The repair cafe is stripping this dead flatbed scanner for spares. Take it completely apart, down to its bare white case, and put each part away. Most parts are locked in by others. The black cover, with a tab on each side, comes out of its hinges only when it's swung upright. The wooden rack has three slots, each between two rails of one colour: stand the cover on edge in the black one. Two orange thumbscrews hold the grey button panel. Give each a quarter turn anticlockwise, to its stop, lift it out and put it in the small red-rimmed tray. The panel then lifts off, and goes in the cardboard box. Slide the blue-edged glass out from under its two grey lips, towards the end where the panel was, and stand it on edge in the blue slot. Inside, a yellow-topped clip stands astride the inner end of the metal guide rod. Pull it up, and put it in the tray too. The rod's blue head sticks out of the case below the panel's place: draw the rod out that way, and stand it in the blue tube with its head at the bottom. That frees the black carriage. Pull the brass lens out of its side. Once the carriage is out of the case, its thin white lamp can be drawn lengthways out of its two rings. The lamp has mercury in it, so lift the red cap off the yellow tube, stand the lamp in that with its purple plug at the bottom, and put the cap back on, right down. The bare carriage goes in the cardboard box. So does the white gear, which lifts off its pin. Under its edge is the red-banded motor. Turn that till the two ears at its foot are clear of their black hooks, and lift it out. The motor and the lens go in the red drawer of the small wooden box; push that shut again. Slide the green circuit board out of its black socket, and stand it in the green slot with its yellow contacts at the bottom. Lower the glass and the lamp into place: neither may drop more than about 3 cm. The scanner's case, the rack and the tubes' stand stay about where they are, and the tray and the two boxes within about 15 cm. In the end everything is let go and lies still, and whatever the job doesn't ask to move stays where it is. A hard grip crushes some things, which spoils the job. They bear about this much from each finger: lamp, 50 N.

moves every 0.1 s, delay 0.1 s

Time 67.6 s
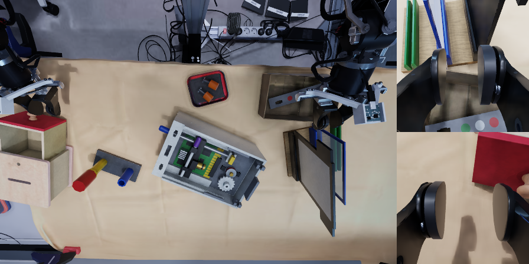C609 R410621217503555417400499496039e408567306 L571608216505542409400500495025e581586313

R559490468507475503500 L455491498512530498500
R560486470507477503500 L458484489510527498500
R560481471506478503500 L470472474503518497500
R561479472505479503500 L481466465498509496500
R562478473505480502496 L489469469496504497500
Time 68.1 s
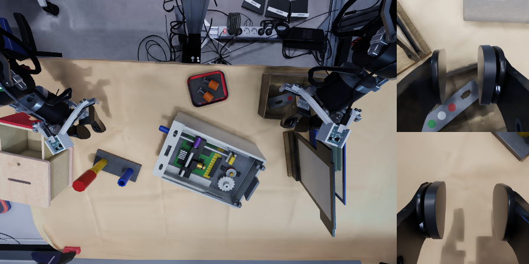C609 R439619205530569434410498457039e407570287 L552605214471560426407498536025e592582299

R565478474505479501500 L491474476495502499500
R565477473505479501500 L496485487497501500500
R566477473505480501500 L497492494
R566480473506480503500 L498498499
R567481474506480504500
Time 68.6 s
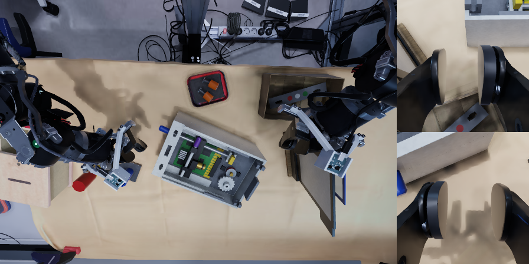C609 R468612196545579458429503429036e418577262 L550598207470558424407502538025e592583287

R568485475506481507500
R568488476505481510500
R565493479504482513500
R561496481503484514500
R545497487502489511500e544473465
